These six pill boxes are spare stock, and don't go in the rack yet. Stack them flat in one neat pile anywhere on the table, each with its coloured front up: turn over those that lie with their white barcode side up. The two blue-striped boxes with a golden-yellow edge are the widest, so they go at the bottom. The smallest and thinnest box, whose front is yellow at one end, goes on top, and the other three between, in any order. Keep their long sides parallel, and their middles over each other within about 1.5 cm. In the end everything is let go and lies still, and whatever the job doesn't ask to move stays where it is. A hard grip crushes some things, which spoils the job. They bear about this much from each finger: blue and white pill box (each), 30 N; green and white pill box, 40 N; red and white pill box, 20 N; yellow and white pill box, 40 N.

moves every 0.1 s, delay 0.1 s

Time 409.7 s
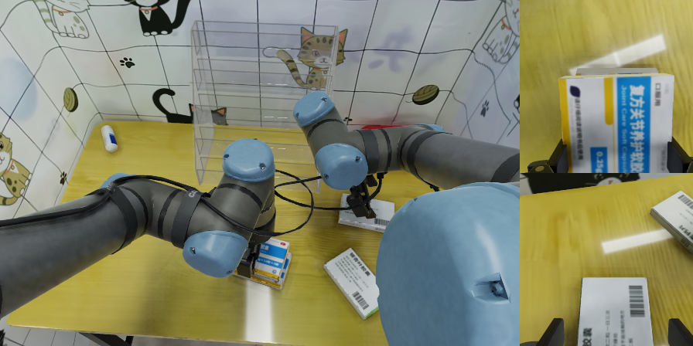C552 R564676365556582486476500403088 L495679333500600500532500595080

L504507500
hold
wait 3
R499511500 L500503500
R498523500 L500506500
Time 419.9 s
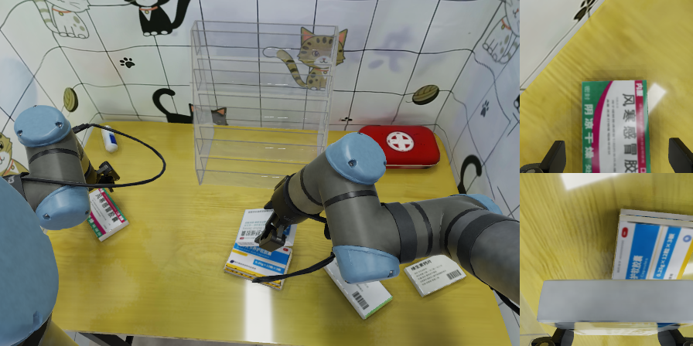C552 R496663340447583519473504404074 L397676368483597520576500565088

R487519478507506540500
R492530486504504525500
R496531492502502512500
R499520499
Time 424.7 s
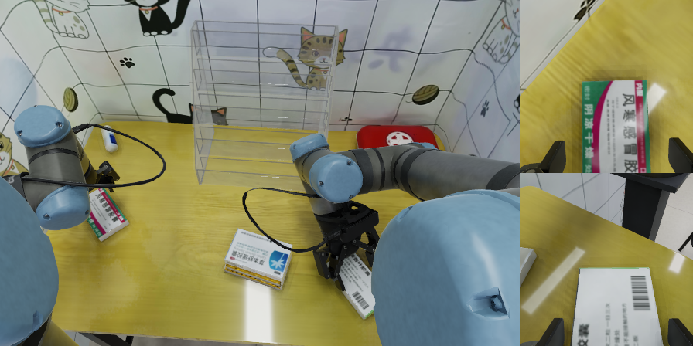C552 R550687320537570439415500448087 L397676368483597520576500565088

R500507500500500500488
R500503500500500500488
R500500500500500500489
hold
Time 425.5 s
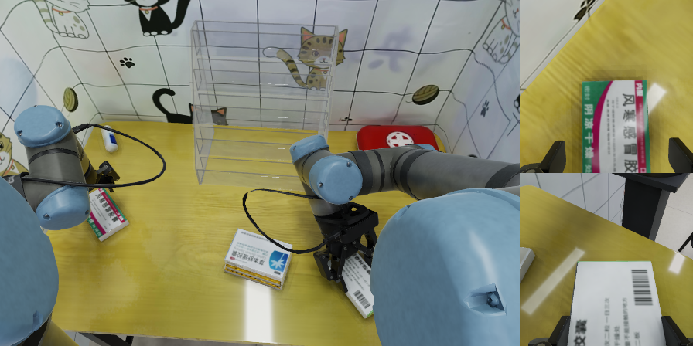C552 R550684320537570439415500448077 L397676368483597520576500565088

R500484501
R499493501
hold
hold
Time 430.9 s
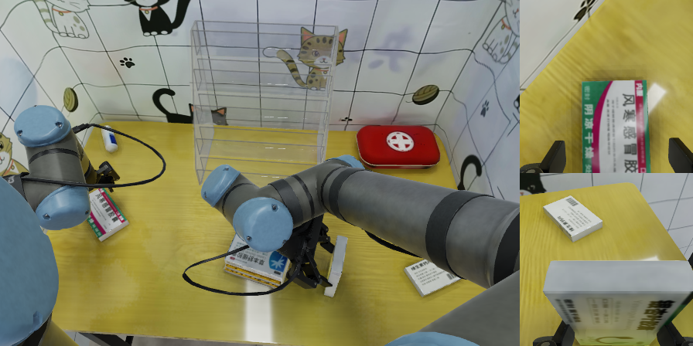C552 R535677324571567478471500404072 L397676368483597520576500565088

R500490500
R500479501
R495458502502500506500
R490446503504500511500
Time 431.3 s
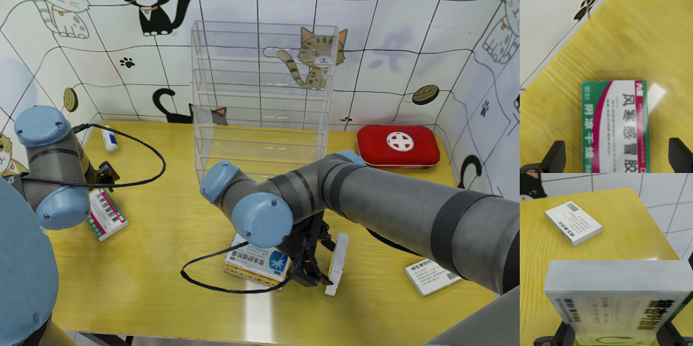C552 R535671324570568478471500404072 L397676368483597520576500565088

R478453505508501524500
R470470507511501532500
R464489509513501539500
R463495509513501539500
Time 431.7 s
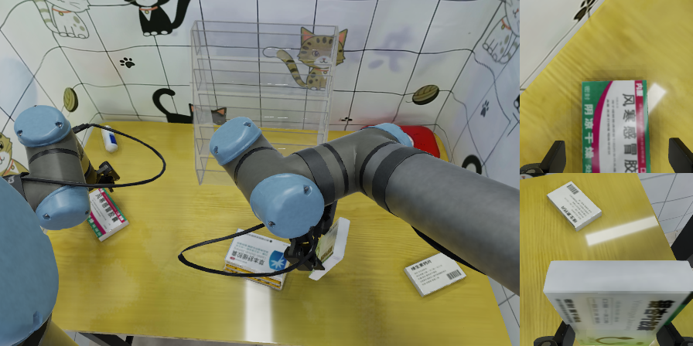C552 R525657327541590488470501405072 L397676368483597520576500565088

R463500509513501540500
R462500509513501540500
R463499509513501540500
R462499509513501539500
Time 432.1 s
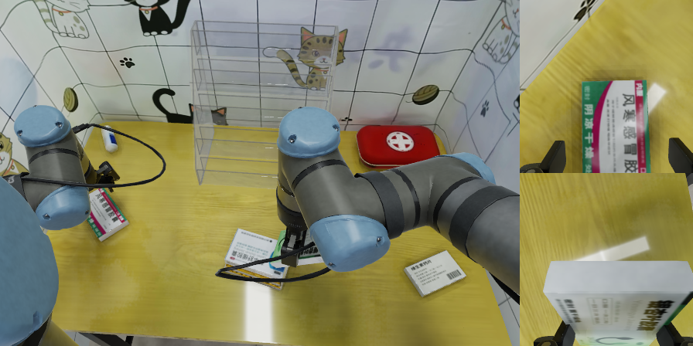C552 R511658330492600503468501405072 L397676368483597520576500565088

R463498509513501540500
R462498509513501540500
R467511508512501536500
R471524507511501531500
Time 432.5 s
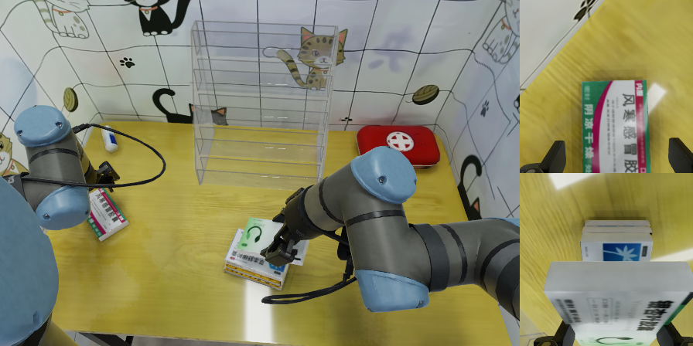C552 R498658333446582519467500406072 L397676368483597520576500565088

R483532504506500519500
R492529502503500509500
R499517500
R500508499
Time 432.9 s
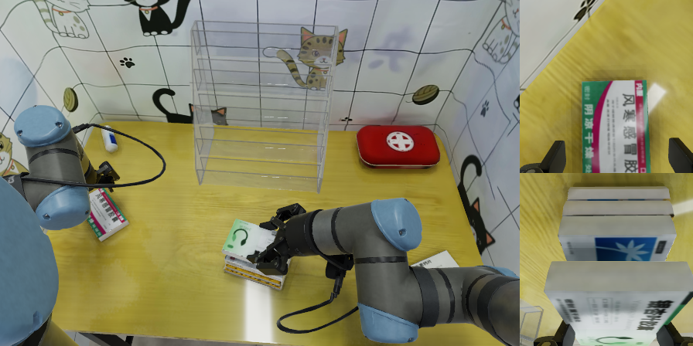C552 R493668334434571524467500406072 L397676368483597520576500565088

hold
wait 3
R500503500 L500511500
R500506500 L500522500
R500508500 L501528500
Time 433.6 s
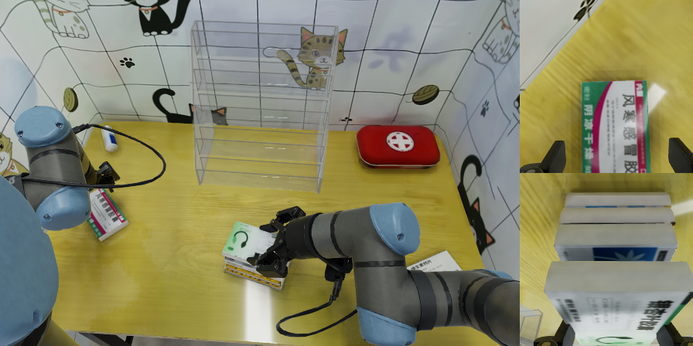C552 R493669334434571524467500406072 L397679368483596520576500565088

R500508500 L501525500
R500505500500500500516 L501521500
R500503500500500500516 L501519500
R500501500500500500515 L501511500499500500483
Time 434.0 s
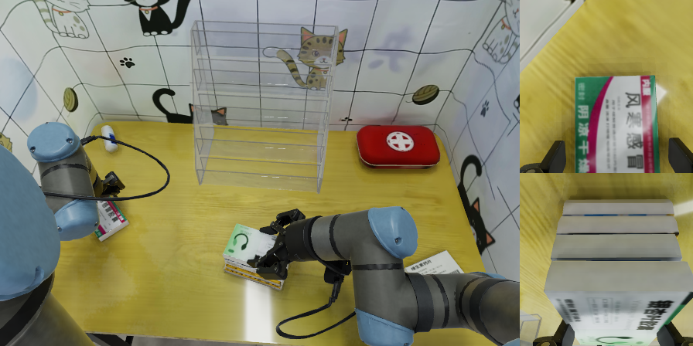C552 R493671334434571524467500406084 L397687368483596520576500565088

R500500500 L501505499499500500483
R501489500 L500501499500500500483
R501479500 L500500500
R521476500500497491500 L500491500
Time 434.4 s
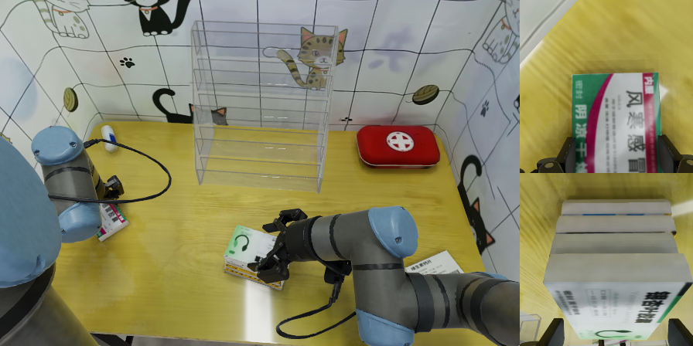C552 R494667334434572523467500406087 L397688368483597520576500565071

R541482499500494482500 L500482500
R562493497501490472500 L500475501
R567501496501489470500 L500476501
R571507496501488468500 L500485501
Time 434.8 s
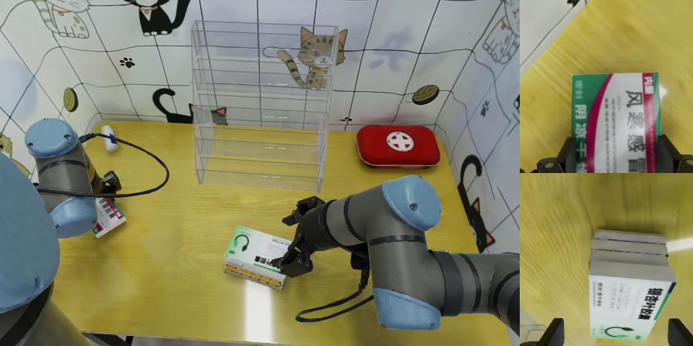C552 R511665332454587518478508403087 L397681368483597519576500565071

R572506497501488468500 L500493500
R572506497502488468500
R572506497502489468500
R572506496501489468500
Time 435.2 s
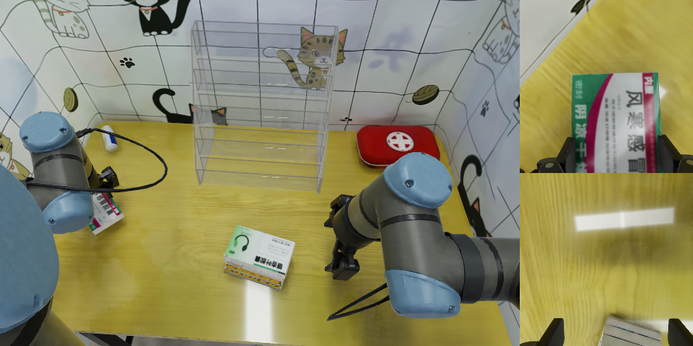C552 R537667331489598515497515401087 L397679368483597520576500565071

R571506495500489468500
R571505496501488468500
R571506496501488468500
R571506496501488468500
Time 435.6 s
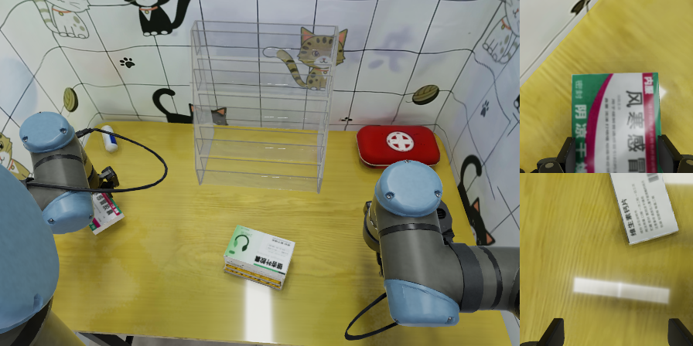C552 R563669330527595518517513402087 L397679368483597520576500565071

R571506496500489467500
R568506496501489469500
R565506496500490470500
R546511497500493480500
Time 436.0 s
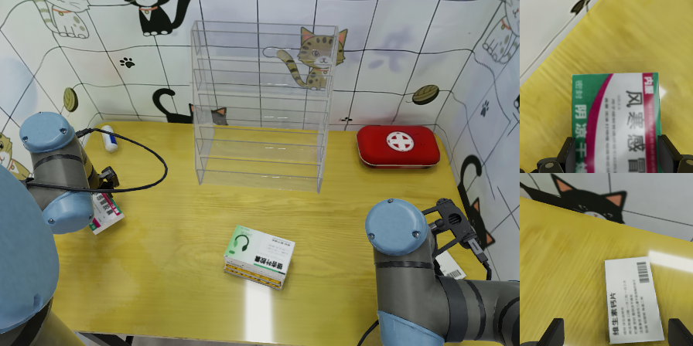C552 R590671328561575525536503407087 L397679368483597520576500565071

R527517498500496488500
R509514499500499496500
R504507499
hold
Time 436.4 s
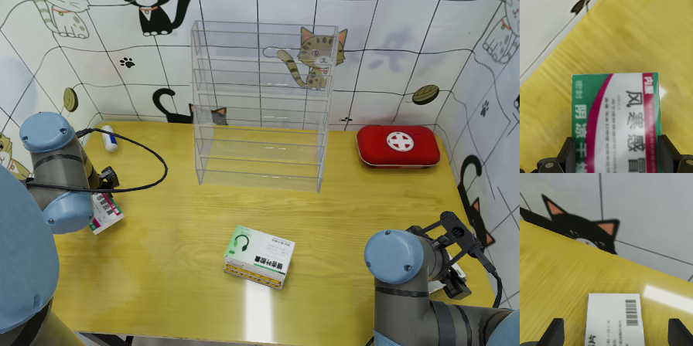C552 R594675328566571526538500407087 L397679368483597520576500565071

hold
hold
L503488499
L505475499
L528467491500496500500
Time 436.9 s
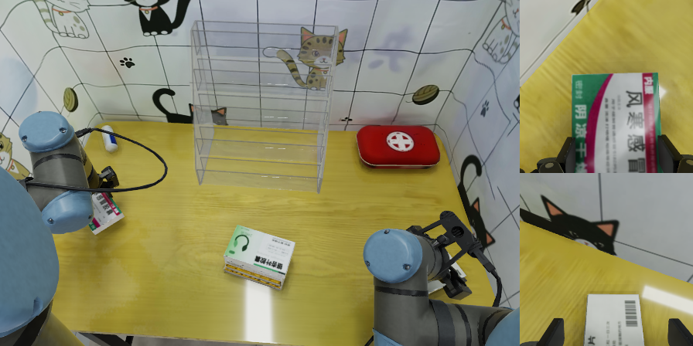C552 R594675328566571526538500407087 L398674367483597520575500566071

L548468484500493500500
L570478476500489500500
L574486474500489500500
L578493473500488500500
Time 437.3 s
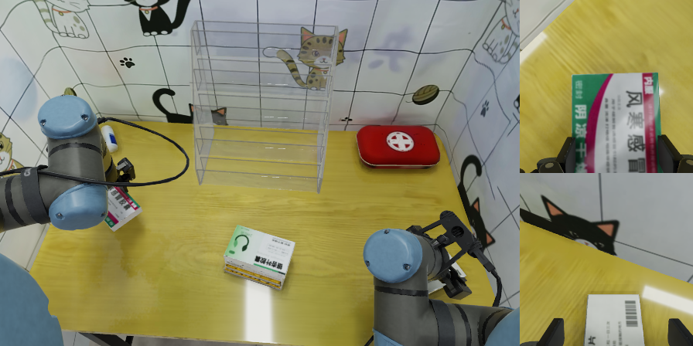C552 R594675328566571526538500407087 L418667360481597518568500573071

L578492473500488500500
L578492473499488500500
L578492473499488500500
L577491474500489500500
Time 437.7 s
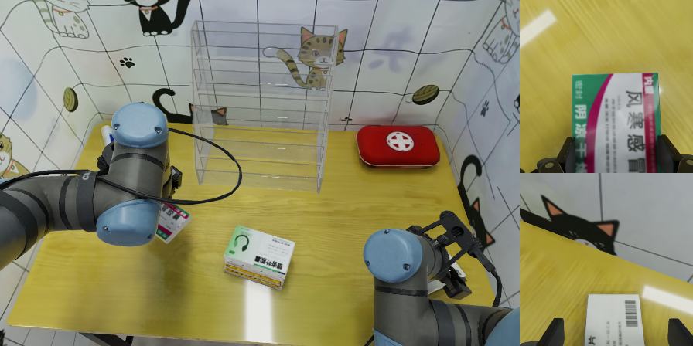C552 R594675328566571526538500407087 L446664351479597514556500583071

L577491474501488500500
L577491473500488501500
L578492473500488501500
L575494474500489501500
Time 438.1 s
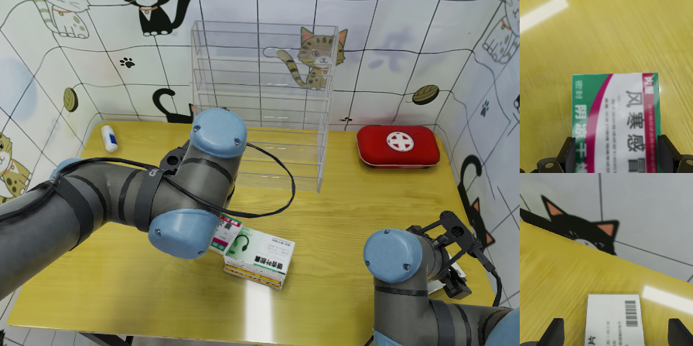C552 R594675328566571526538500407087 L477661340476597511542500591071

L573495475500489500500
L551506482500492500500
L532516489500495500500
L510516496
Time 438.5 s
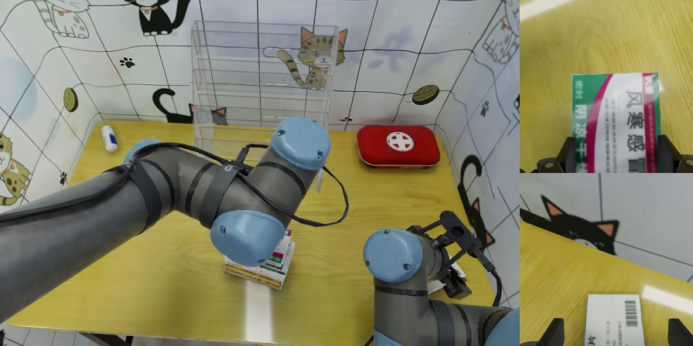C552 R594675328566571526538500407087 L494662334476597509534500594071

L504508498
hold
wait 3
R499511500 L500504500
R498523500 L500507500
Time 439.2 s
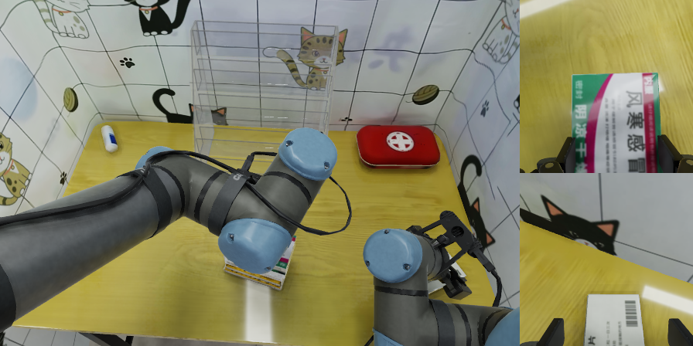C552 R594676328566571526538500407087 L495664334475597509533500594071

R498529499 L500509500
R499525499 L500508500
R500520499 L500505500500500500517
R500518500 L500503500500500500517
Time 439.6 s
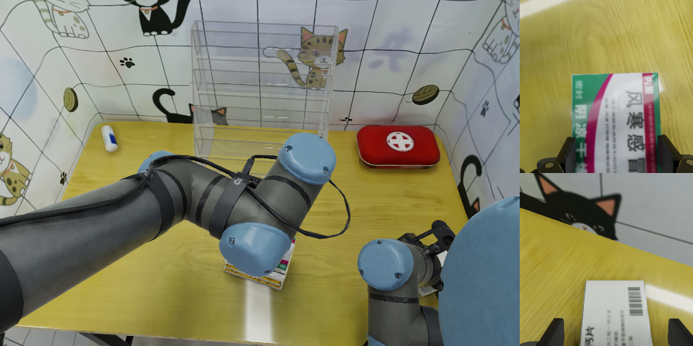C552 R594685328566571526537500407087 L495667334475597509533500594071

R500510499500500500478 L500501500500500500517
R500504500500500500478 L500500500500500500505
R500499500500500500479 L500490500
R500499500500500500494 L500480500
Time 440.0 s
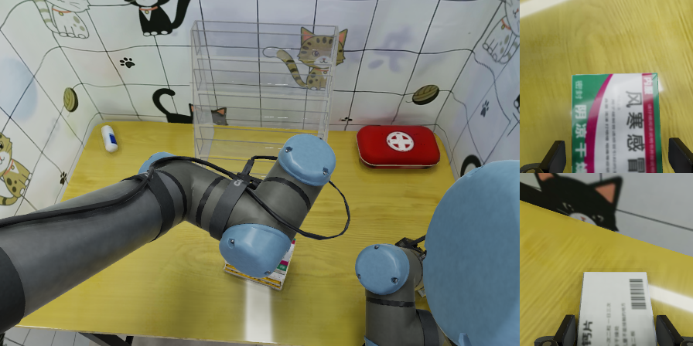C552 R594688328566571526537500407066 L495667333475597509533500594088

R500490500 L488468512499500497500
R500481500 L475465523498500495500
R500475500 L460467536497500492500
R500476500 L455472541497500491500
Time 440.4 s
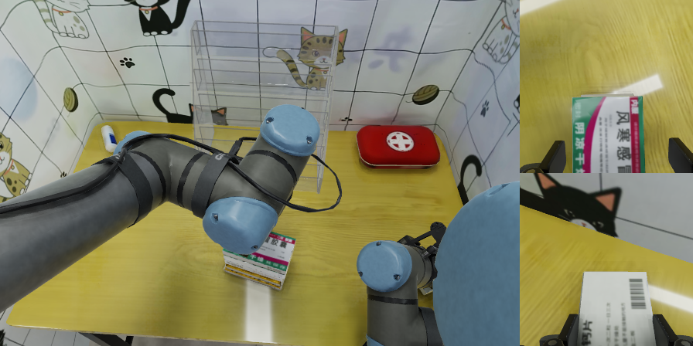C552 R594683328566571526537499407066 L488655340480598506533500594088

R500485501 L450476545497500490500
R500493501 L449476545497500489500
L452477543497500490500
L455478541497500491500
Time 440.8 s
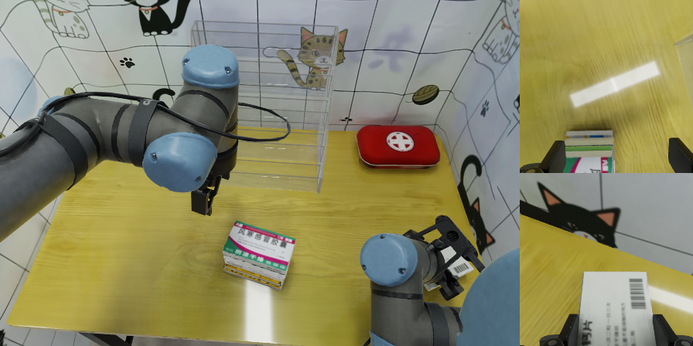C552 R594679328566571526537500407066 L470647356493600503533500594088

L467484531497500493500
L475488522498500495500
L489495510
L495498505
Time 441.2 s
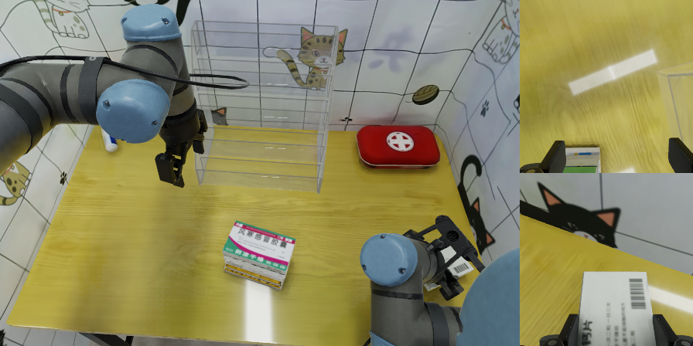C552 R594679328566571526537500407066 L460642365500600500533500594088

hold
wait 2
R495490499498499503500
R491481499495498506500
R475481499486493517500
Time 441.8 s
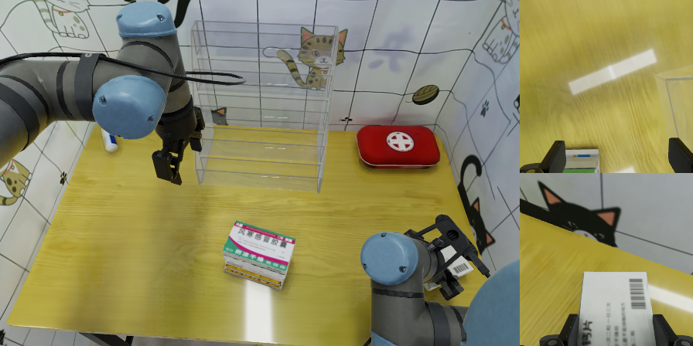C552 R591675327561575524539497408066 L460642365500600500533500594088

R462490499479489526500
R450495498473486534500
R448495497472486534500
R448495496471485535500
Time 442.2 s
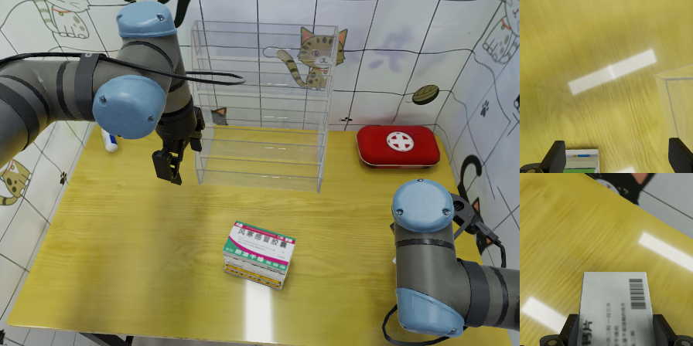C552 R577673327529595506554489417066 L460642365500600500533500594088

R448495496471485535500
R448496496471485535500
R448495497471485534500
R449495497472486534500
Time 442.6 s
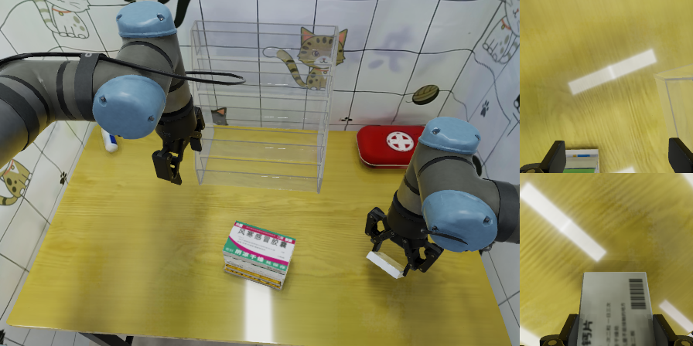C552 R558671325488595472574490434066 L460642365500600500533500594088

R451495497472486534500
R464507497480490524500
R477518498487493515500
R492522498495498505500
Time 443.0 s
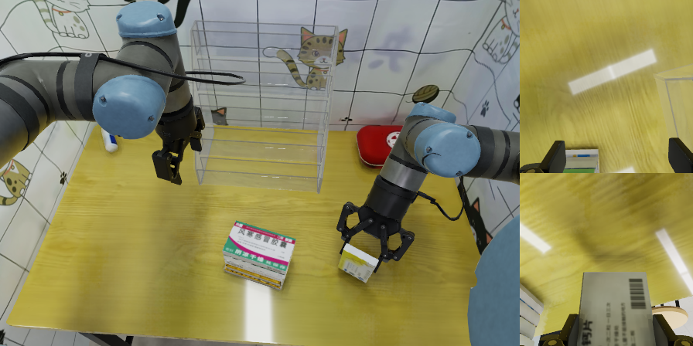C552 R544673324466577445584499446066 L460642365500600500533500594088

R496517500498499503500
R500509500500500500522
R500504499500500500522
R500501499500500500521
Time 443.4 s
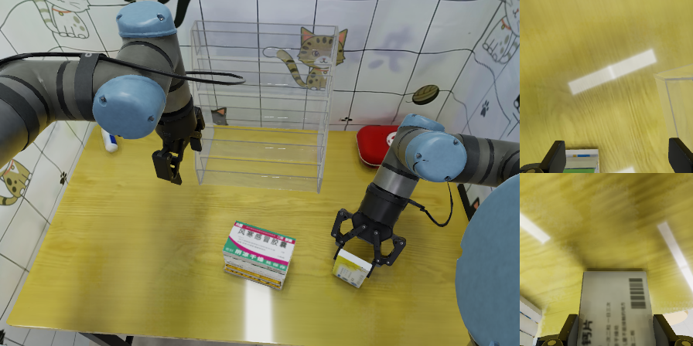C552 R543677325465575444585500447083 L460642365500600500533500594088

R500500499500500500509
R504492506
R507484512
R510470516509500495500
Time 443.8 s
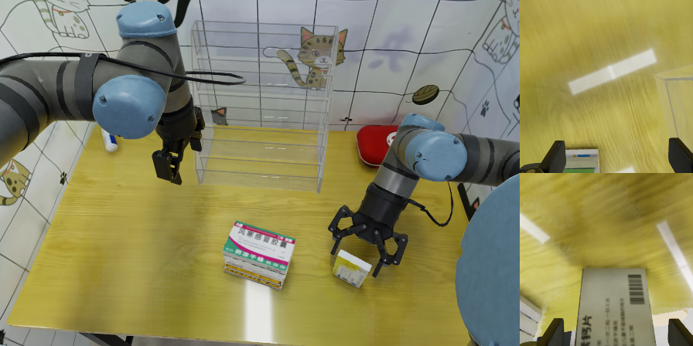C552 R544675326465575444585500447087 L460642365500600500533500594088

R509462514518500489500
R505460507529500482500
R500466500533500479500
R494476490536500477500
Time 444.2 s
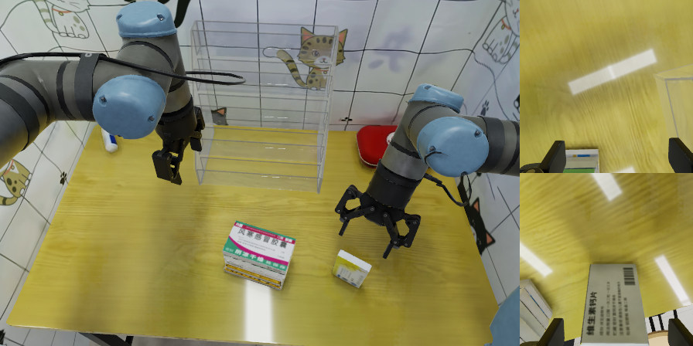C552 R547662330480593469585500447087 L460642365500600500533500594088

R491482485536500477500
R487492479536500477500
R486498477536500478500
R487511479536500478500
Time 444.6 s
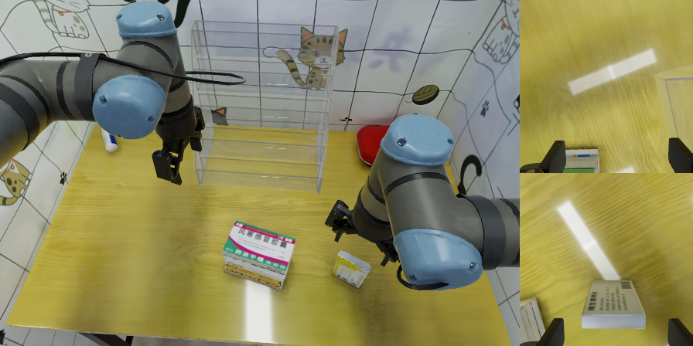C552 R543658323509599514584500447087 L460642365500600500533500594088

R489519483536500478500
R493532490534500478500
R496538494531500480500
R500536498522500485500
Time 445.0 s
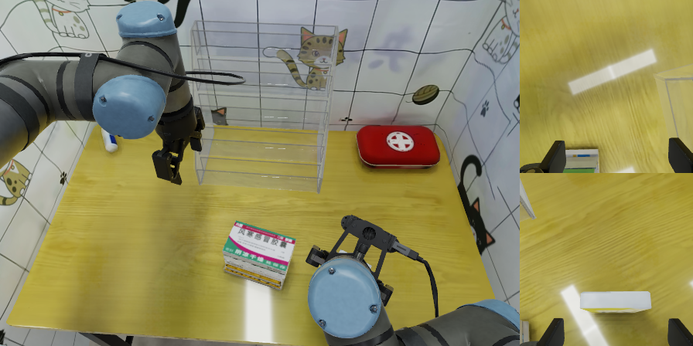C552 R540667319533578553585500447087 L460642365500600500533500594088

R501528499516500489500
R502514501507500495500
R501507499503500498500
hold
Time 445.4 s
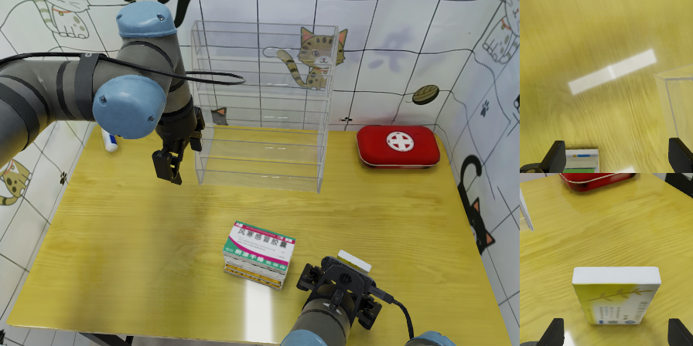C552 R540674319540566563585500447087 L460642365500600500533500594088

hold
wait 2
R503506505501500499500
R505511510502499498500
R508515514
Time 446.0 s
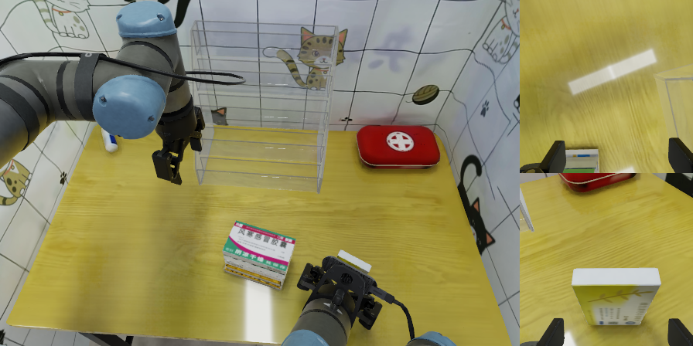C552 R541675321540565564585500447087 L460642365500600500533500594088

R508513513
R506508508500501500472
R502503504500501500472
R500500501500500500474
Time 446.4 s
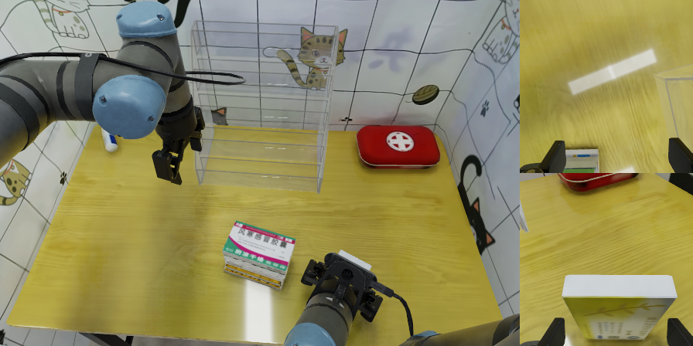C552 R543679324541565564585500447071 L460642365500600500533500594088

R500500500500500500489
R500487500
R500474500
R495449502499502504500
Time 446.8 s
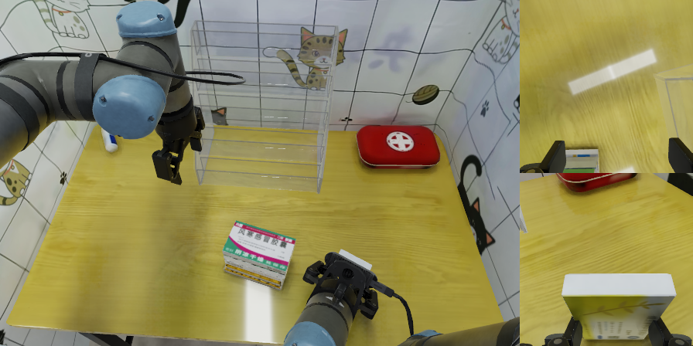C552 R543675324541565564585499447060 L460642365500600500533500594088

R492436502498504508500
R480431505494512521500
R471440506490518530500
R460461508486524540500
